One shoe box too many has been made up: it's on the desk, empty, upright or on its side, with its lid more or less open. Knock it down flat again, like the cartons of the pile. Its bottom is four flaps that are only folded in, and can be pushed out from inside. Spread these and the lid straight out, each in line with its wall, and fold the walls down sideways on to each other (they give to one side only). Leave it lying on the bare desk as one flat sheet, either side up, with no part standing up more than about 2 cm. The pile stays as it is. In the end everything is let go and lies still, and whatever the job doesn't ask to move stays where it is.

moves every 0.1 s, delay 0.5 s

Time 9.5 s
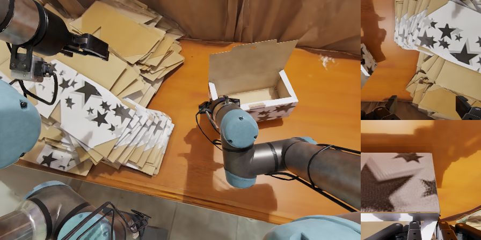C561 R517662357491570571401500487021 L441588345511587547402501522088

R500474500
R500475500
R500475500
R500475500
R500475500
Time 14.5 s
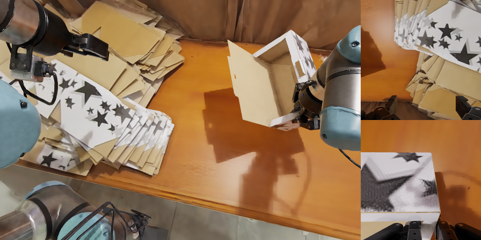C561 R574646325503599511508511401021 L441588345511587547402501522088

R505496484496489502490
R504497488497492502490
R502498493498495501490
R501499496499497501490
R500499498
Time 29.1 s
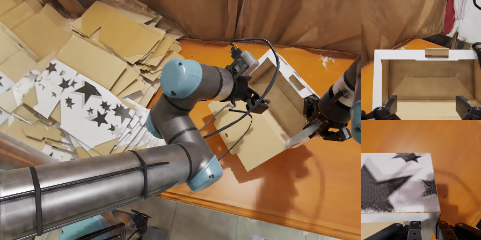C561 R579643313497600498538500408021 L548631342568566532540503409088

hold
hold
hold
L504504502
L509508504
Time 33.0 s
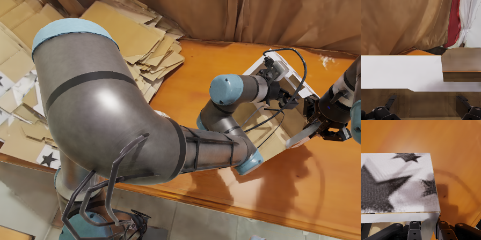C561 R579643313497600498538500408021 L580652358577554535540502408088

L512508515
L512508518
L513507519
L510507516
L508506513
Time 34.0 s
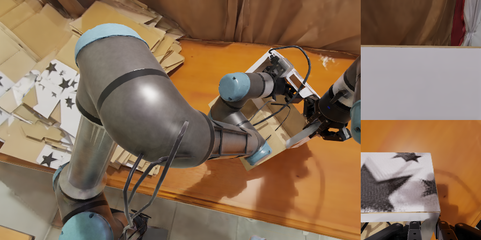C561 R579643313497600499538500408021 L589656367579549536540502409088

L490496489499500502500
L487493485
L486491483
L485491483499499502500
L485491482
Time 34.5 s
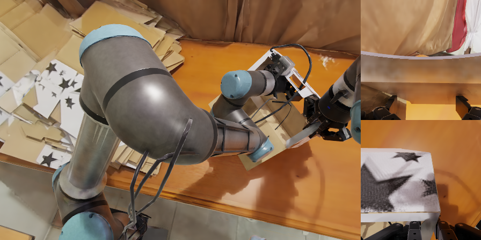C561 R579643313497600499538500408021 L590657369579550536540502409088

L485491482499499502500
L485492482499500503500
L485492482499500503500
L488494485499500503500
L490498484498500504500
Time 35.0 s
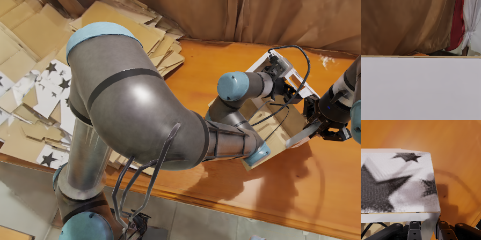C561 R579643313497600498538500408021 L586655365578551536540502409088

L492502483497500505500
L493507481496500507500
L494510480496500508500
L494512479496499509500
L494513479496499509500
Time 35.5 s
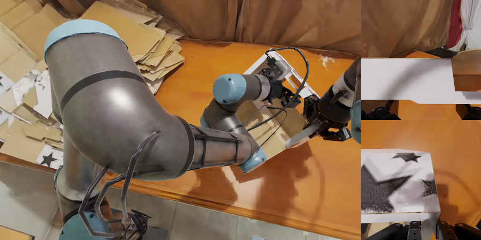C561 R579643313497600498538500408021 L582652359577553536541503409088

L494513478496499510500
L495513478496500510500
L495511481496500509500
L495512481496500508500
L495512481496500508500
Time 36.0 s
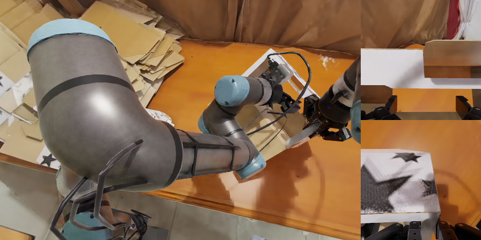C561 R579643313497600498538500408021 L580654354573560534540502409088

L496510484497500507500
L498510487497500506500
L500509491498499504500
L504512495499499503500
L507514498
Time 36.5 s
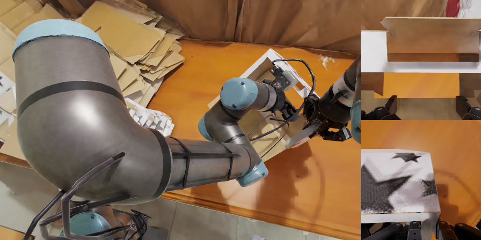C561 R579643313497600498538500408021 L578657348567568531540503409088

L510518501
L512520503
L514521503
L514521504
L512519503
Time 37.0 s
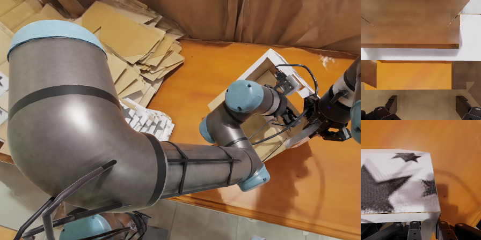C561 R579643313497600498538500408021 L578660344563572530541503409088

L512516499
L511514496
L510512493
L509510492
L506507493
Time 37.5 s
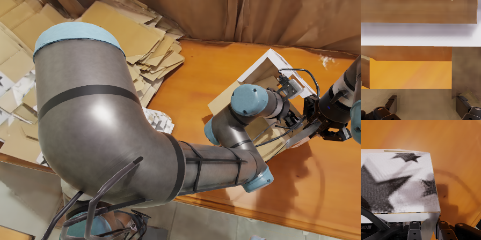C561 R579643313497600498538500408021 L581665345562572530541503409088

L504504495
L498498498
L493493501
L489489502
L486485503
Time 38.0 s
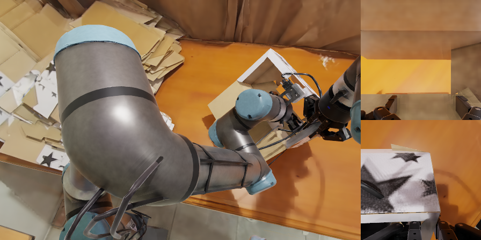C561 R579643313497600498538500408021 L584669344562572530541503409088

L484484504
L484483504
L483482504
L483482504
L483482503
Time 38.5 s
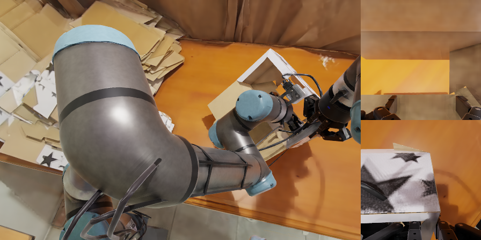C561 R579643313497600498538500408021 L584668343562572530541503409088

L483483502
L483483501
L483483500
L484485499
L484485498
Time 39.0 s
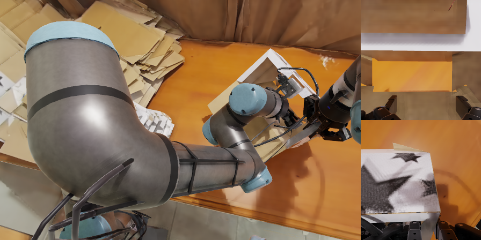C561 R579643313497600498538500408021 L579663345562572530541503409088

L484485497
L483484496
L483484496
L482484495
L482484495
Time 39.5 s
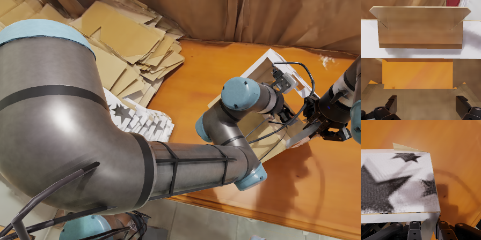C561 R579643313497600498538500408021 L574657345562572530541503409088

L482483495
L482483495
L482483495
L482484495
L482484495
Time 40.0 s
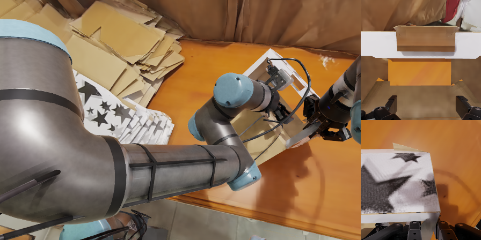C561 R579643313497600498538500408021 L570652344562572530541503409088

L482484495
L482484495
L482484495
L482484495
L483484495
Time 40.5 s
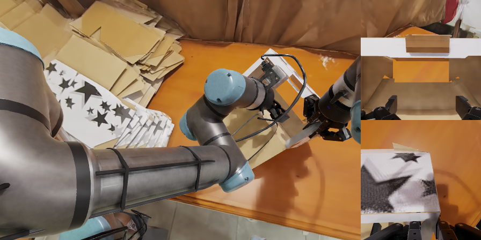C561 R579643313497600498538500408021 L564647343562572530541503409088

L483484495
L483484495
L485487496
L489491497
L493495498
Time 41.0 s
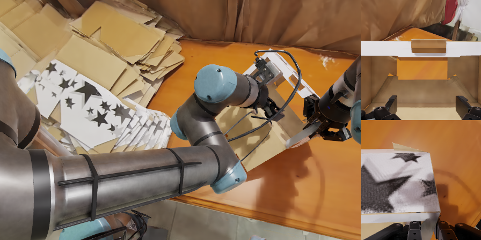C561 R579643313497600498538500408021 L559642341562572530541503409088

L496498499
L498499500
hold
hold
hold
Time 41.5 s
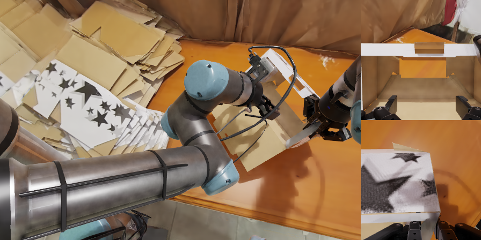C561 R579643313497600498538500408021 L555637340562572530541503409088

hold
hold
R496504498500500499490 L496504502
R492508496501501497490 L492508504
R488511494501501496490 L487511505
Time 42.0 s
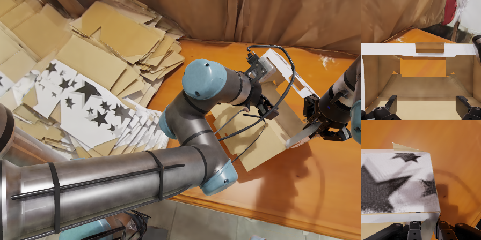C561 R579643313497600499538500408021 L554637340562572530541503409088

R486513492501501495490 L484513506499501500500
R485514492501501494490 L483514507
R484515491501501494490 L482515507
R483516491501501494490 L482515508
R483516491501501494490 L481515508
R483516491501501494490 L481515508
R483516491502501494490 L481515508
R484516491502501494490 L481515507500500499500
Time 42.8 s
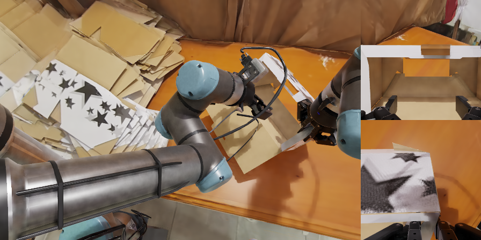C561 R575646312501600499537499407021 L550640341562573529541502409088

R484516492502501494490 L481515507
R487512493501501495490 L485512506
R490512495502500495490 L487511505
R493511496502500494490 L489509505
R499514499504500490490 L487511505
